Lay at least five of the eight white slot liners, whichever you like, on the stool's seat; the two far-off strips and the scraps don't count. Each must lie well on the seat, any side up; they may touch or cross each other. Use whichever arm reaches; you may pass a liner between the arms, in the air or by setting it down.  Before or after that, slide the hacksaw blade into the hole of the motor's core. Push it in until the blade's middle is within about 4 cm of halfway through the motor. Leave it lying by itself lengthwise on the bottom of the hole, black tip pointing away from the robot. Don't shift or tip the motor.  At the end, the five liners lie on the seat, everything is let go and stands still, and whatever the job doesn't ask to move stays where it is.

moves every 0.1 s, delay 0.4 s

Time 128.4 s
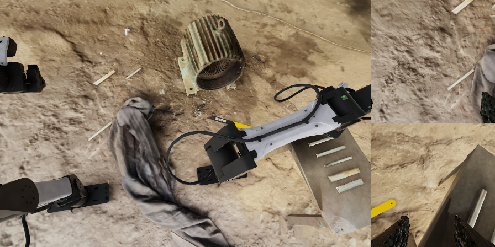C564 R620626317553578532572478435043 L399615330492589544598500518094

R481517526490469501507
R480522524490469501507
R481527522489470502500
R481530521489470502500
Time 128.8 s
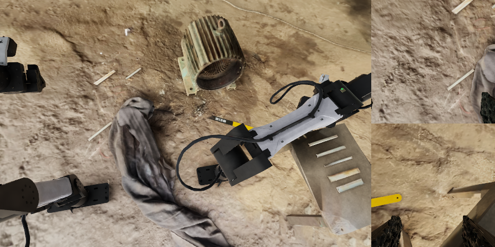C564 R617630326544582537587471459057 L399615330492589544598500518094

R483529521490469502500
R483530519490469501500
R483530518490469501500
R482532517490469501500
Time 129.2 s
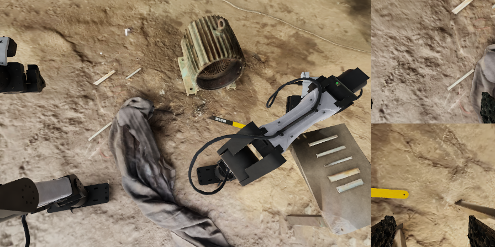C564 R613636333534586537594468488065 L399615330492589544598500518094

R483533515490469501500
R483534512490470501500
R483534509490470501500
R483534507490470501500
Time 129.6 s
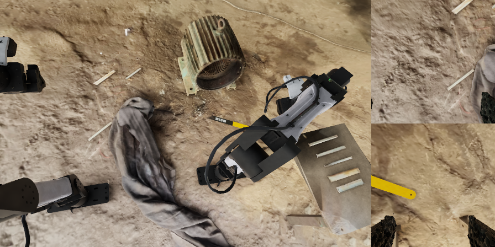C564 R610646339523591535594470517065 L399615330492589544598500518094

R484535505489469501500
R484535503488469501500
R484535500488470501500
R484534496487470501500
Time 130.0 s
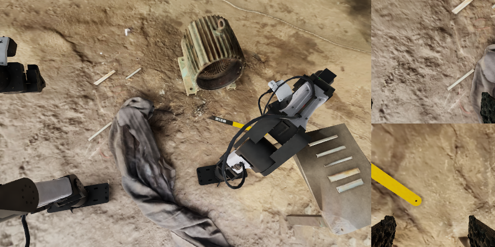C564 R606657343514594530586473544065 L399615330492589544598500518094

R484533493487470501500
R487523494490477502500
R487521491490479502500
R487519490490480502500
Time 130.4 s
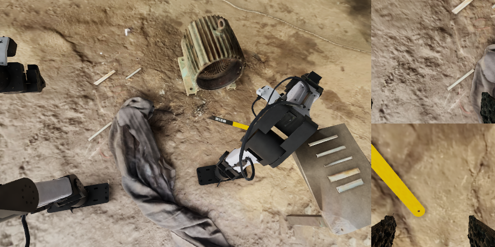C564 R603667345507597523570479568065 L399615330492589544598500518094

R485521488489480503500
R485519487489481503500
R487515486490483503500
R488512486491485503500
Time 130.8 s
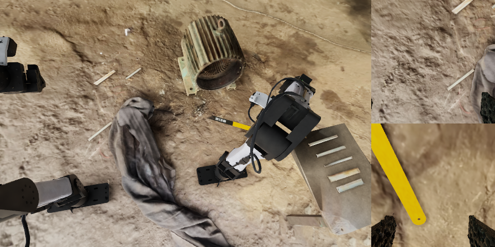C564 R601674345504599516554484583065 L399615330492589544598500518094

R488512486491486504500
R488510487492489504500
R487509487492489504500
R486509485491489504500
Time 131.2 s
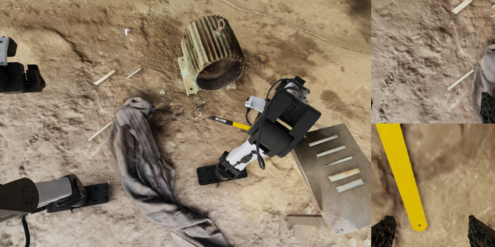C564 R599679344503599511541489590065 L399615330492589544598500518094

R487508486491489505500
R488507487492492505500
R488506488493494505500
R488504488494495505500
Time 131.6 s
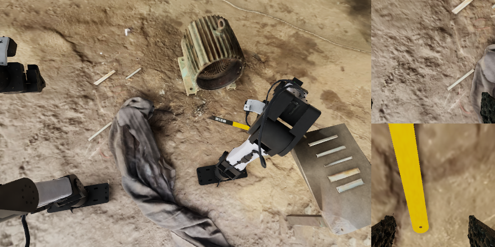C564 R599681343504600508533491594065 L399615330492589544598500518094

R488504489494496505500
R488503489494496505500
R489503490494497505500
R490503489494498505500
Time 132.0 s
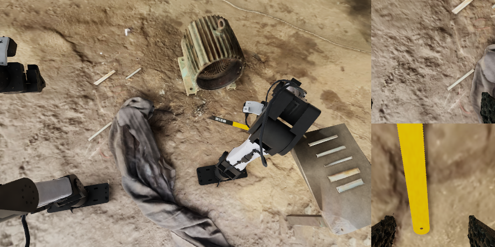C564 R598682343503600506529493595065 L399615330492589544598500518094

R492502491496499504500
R494500494497500502500
R497499497
R498499499
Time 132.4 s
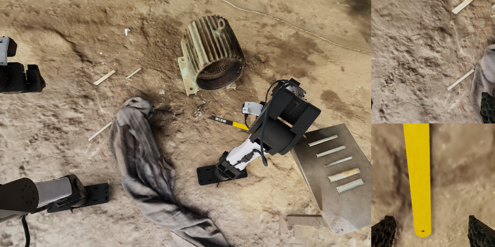C564 R597683342502600504526496596065 L399615330492589544598500518094

hold
hold
hold
hold
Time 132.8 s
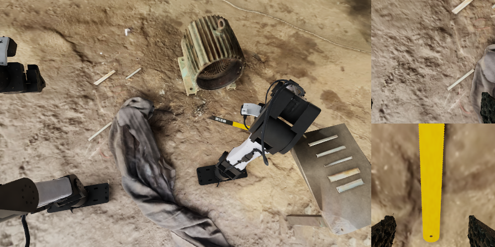C564 R595683340499600500525500597065 L399615330492589544598500518094

hold
hold
hold
hold
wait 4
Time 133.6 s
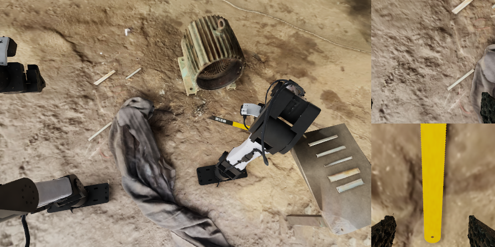C564 R595683340499600500525500597065 L399615330492589544598500518094

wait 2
R502508500
R503515499
R503520498
R503519498
R504518500
R504516502
R504516501
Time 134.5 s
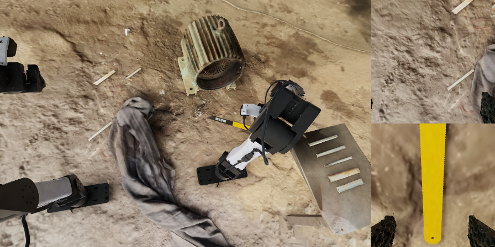C564 R595684339499600500526500597065 L399615330492589544598500518094

R503514500
R503513500
R503513500
R502514500
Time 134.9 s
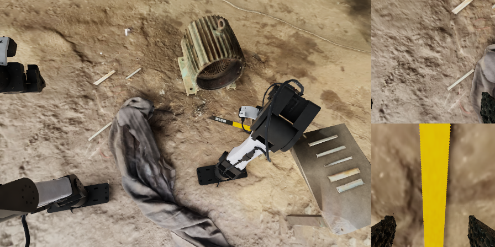C564 R595688339499600500526501597065 L399615330492589544598500518094

R502514499
R502512499
R502509499
R502507500
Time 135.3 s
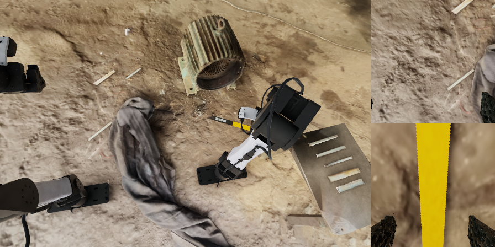C564 R595690339499600500526500597065 L399615330492589544598500518094

R502507499
R501507499
R501507499
R501506498
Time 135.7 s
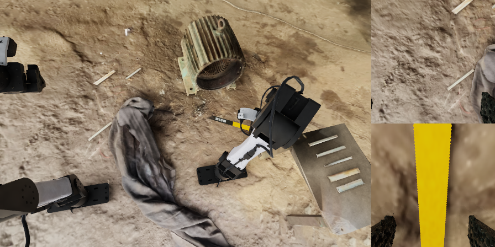C564 R595692340499600500526500597065 L399615330492589544598500518094

R501504499
R501504499
R501504499500499501460
R501504499501499501460
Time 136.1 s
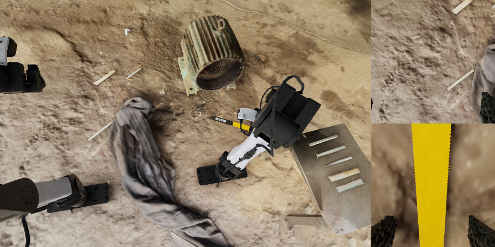C564 R595693340499600500526500597065 L399615330492589544598500518094

R500504497500499501460
R500504498500499501473
R499504498500499501478
R499504498500500501478
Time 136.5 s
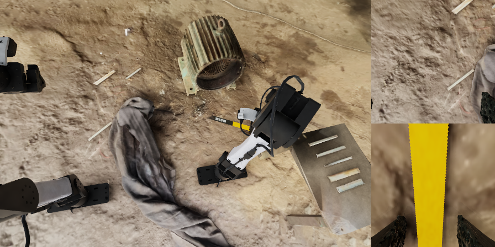C564 R596693340500600501526499597047 L399615330492589544598500518094

R499504498500500501478
R499495498
R499486499
R499474498
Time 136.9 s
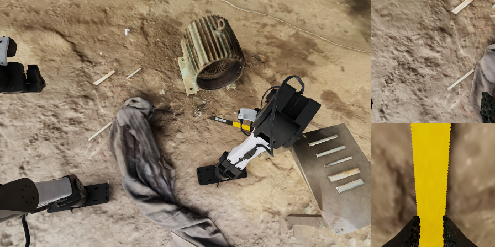C564 R596693340500600501525499597022 L399615330492589544598500518094

R499462498
R501463501
R501469503
R499480500
R498484499
R500484500
R501484501
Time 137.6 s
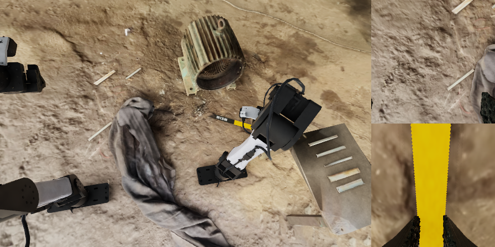C564 R596688340499600500526500597022 L399615330492589544598500518094

R501486503
R501490503
R500496501
hold
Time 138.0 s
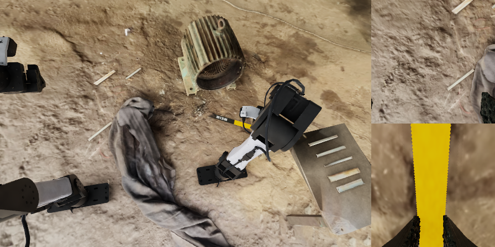C564 R595687339498600499525502597022 L399615330492589544598500518094

hold
hold
hold
hold
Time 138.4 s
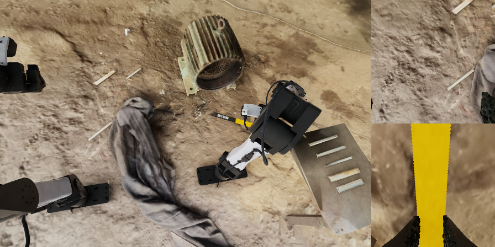C564 R596684339499600500525500597022 L399615330492589544598500518094

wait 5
R489499505
R478497508500501500490
R465496510500503500490
R456497509499504501490
R452499504498507502490
R450503499496508503490
R449505497496509504490
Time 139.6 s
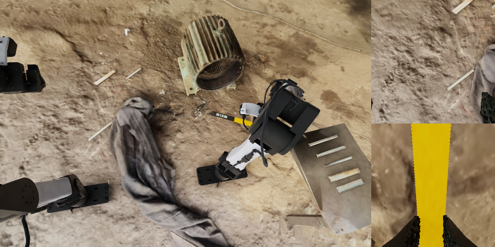C564 R593682341500600502524498597022 L399615330492589544598500518094

R451505497496509503490
R452508496496510503490
R452510496496510502490
R453512495496511502490
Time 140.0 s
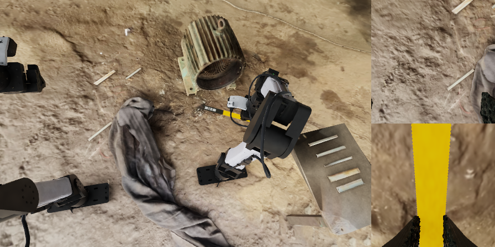C564 R579680347500600504523496597022 L399615330492589544598500518094

R459516496497511501490
R467520496497511500490
R474523498498511500490
R480522500498510499490
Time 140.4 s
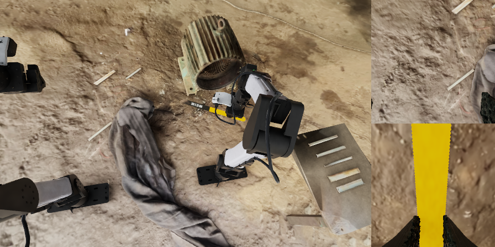C564 R564680350498600504525497597022 L399615330492589544598500518094

R486524500498508499490
R491525499498507499490
R494525498498506499490
R495524498498505498490
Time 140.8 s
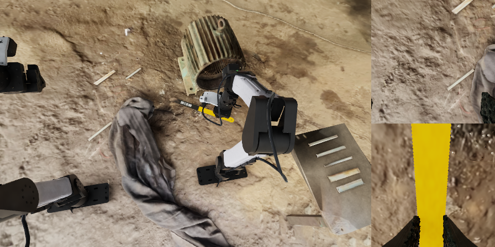C564 R553682350498600503531498595022 L399615330492589544598500518094

R494522499498504498490
R495521499498504498490
R497521498498503498490
R499521497498503498490
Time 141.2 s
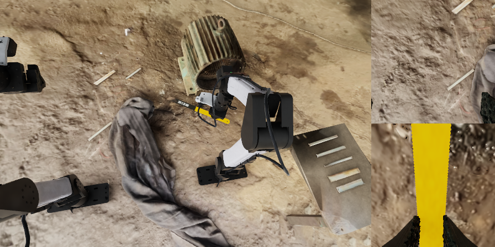C564 R550685350498600503535498594022 L399615330492589544598500518094

R500519496498502498525
R500517496498502498525
R500515496498501498521
R500515495497501498500
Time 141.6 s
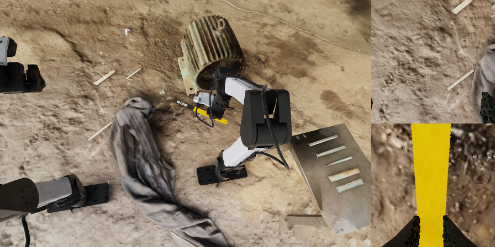C564 R549688351498600503537498593022 L399615330492589544598500518094

R500515494497501498500
R500515494497501498500
R501512495498501498500
R501506498
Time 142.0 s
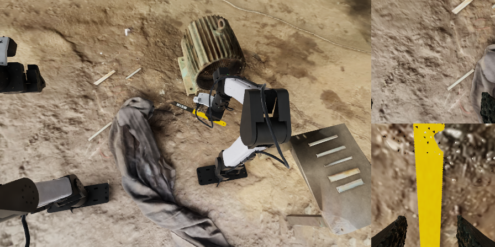C564 R549689351498600503538498593046 L399615330492589544598500518094

R502502501
R502501501
R502501500
R501501499
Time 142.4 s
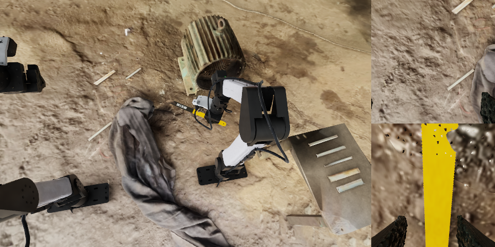C564 R548692350498600501538500592046 L399615330492589544598500518094

R501500498
hold
hold
hold
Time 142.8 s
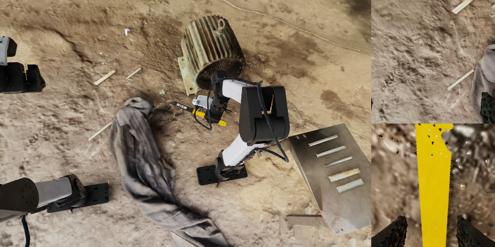C564 R549692350499600502539499592046 L399615330492589544598500518094

hold
R500491499
R500482499
R503481500501499505500
R506479503503499510500
R510478507506498518500
R510479507508497523500
R507480504509494526512
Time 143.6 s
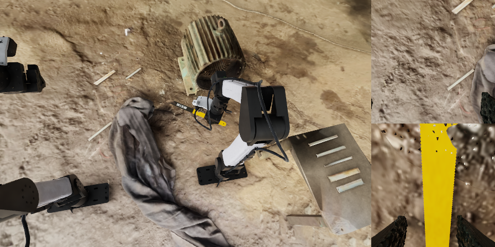C564 R549692349500600500539500592046 L399615330492589544598500518094

R503481501511492527512
R501482497512492528516
R499483495513492528510
R493485495510493522506
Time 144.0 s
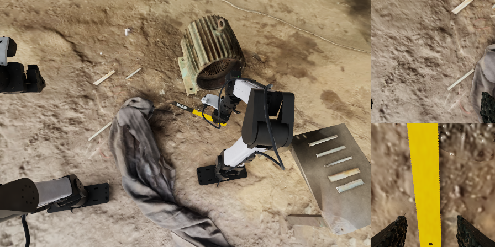C564 R555689350487599504542502591049 L399615330492589544598500518094

R491486495510493521500
R491487494510494521500
R494488492509496522500
R493490491509497522500
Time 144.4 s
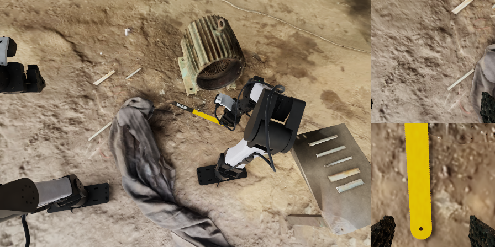C564 R560687349467593513542502591067 L399615330492589544598500518094

R491491490509497522500
R490490491508498519500
R489489493507498518500
R489489494507499517500
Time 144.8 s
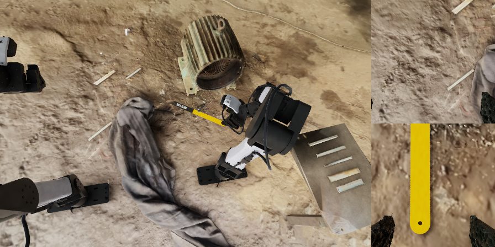C564 R562685349453586521539499592068 L399615330492589544598500518094

R489490495505499515500
R489490496504499512500
R488490497502499509500
R490491497501500508500
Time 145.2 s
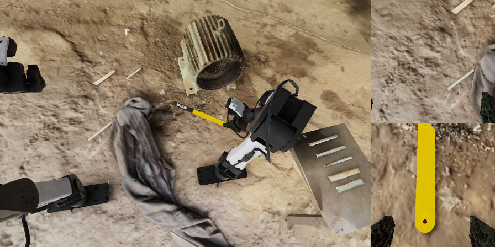C564 R562685347443578526539498592068 L399615330492589544598500518094

R490492497501501508500
R490492497501500508500
R492493497500501507500
R495495498500501505500
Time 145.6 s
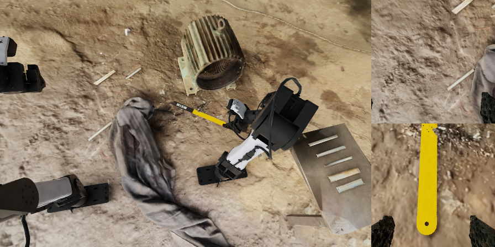C564 R562685347440575528538496592068 L399615330492589544598500518094

R497497499
hold
hold
hold
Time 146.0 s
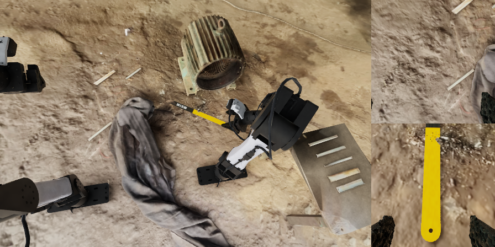C564 R560683346436571529538497592068 L399615330492589544598500518094

hold
R501510500
R501517500
R501521501
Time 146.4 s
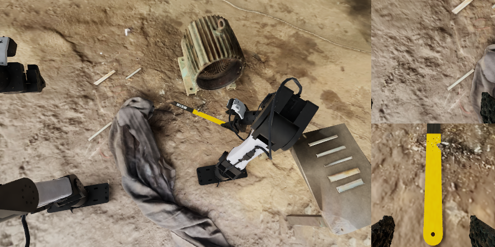C564 R559682346434570529539498592068 L399615330492589544598500518094

R504515505503499497500
R507513509505499496500
R507512509505499495500
R506513508504500496500
R505511507504500496500
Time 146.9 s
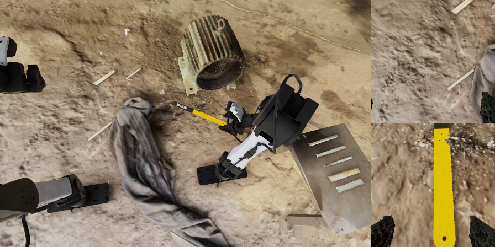C564 R558686344432568526539503592068 L399615330492589544598500518094

R506510508504500496500
R505510508504500496500
R505511507503500497500
R505511507503500497500
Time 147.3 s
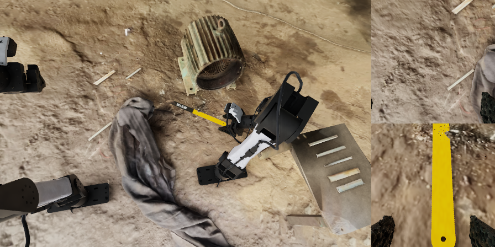C564 R558689344432569526538503592068 L399615330492589544598500518094

R505508507503500497500
R505506506503500496500
R506506506503499496500
R506506505503499496500
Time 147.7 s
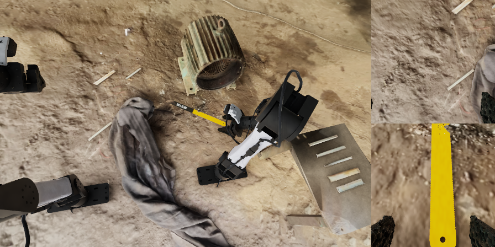C564 R558692344432569527538502592068 L399615330492589544598500518094

R506506505502499495500
R506506505502499495500
R506506504502500495500
R506505503501500496500
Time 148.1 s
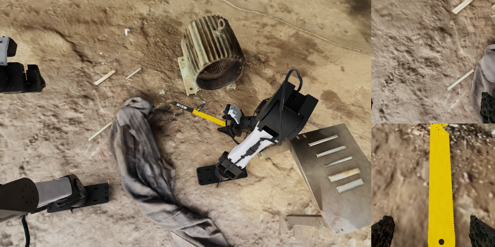C564 R558692345432568527539502592068 L399615330492589544598500518094

R505505501500500496500
R504505501500499496500
R504505501499499496500
R504505501500500496460
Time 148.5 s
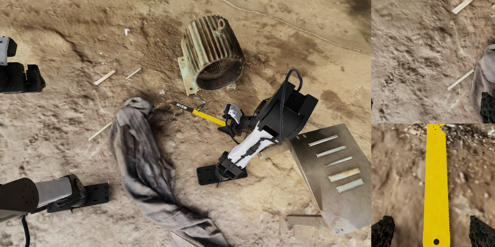C564 R558692346432568529539499592068 L399615330492589544598500518094

R505505501500500496460
R504505500499499496460
R505505500500499496471
R505505500500499496478
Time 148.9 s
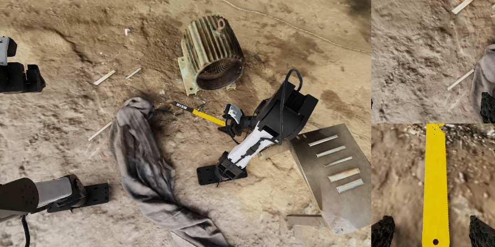C564 R558692346432568529539499592058 L399615330492589544598500518094

R505505500500499496479
R505505500500499496479
R505493500500499496490
R505480501500499496490
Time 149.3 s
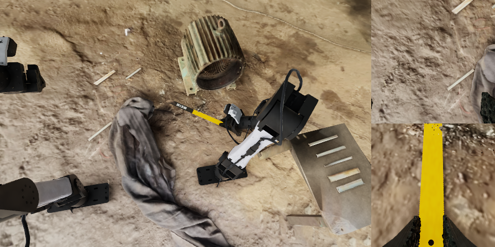C564 R558692346432567530539499592022 L399615330492589544598500518094

R504457501500499496490
R504435501
R500441500
R492458495497501506490
R486477489495501509490
R486482491496501509490
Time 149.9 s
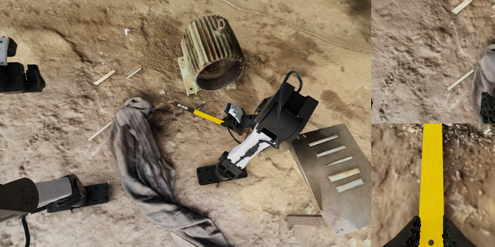C564 R561688346436571529538496592022 L399615330492589544598500518094

R488483494498501508490
R489483496499501508490
R490483497499501507490
R492484500500501506490
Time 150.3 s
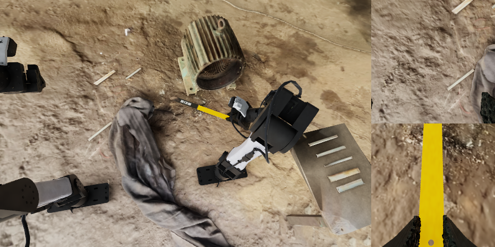C564 R562680347439574529537494593022 L399615330492589544598500518094

R494487501501501504490
R496492500501501503490
R497497499
hold
